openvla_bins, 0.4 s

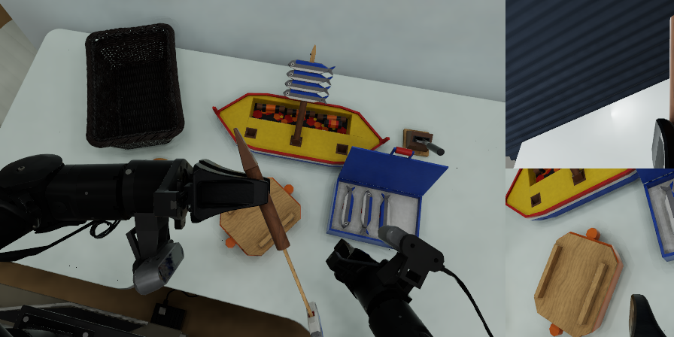R 154 132 620, -16 -36 92, 81 49 33, 30. L 4 23 388, 100 2 -6, 6 -13 99, 14. Camera 823, 0 -37 -93

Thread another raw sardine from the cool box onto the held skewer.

142 124 158 128 158 110 81 134 123 126 93 132 127 0
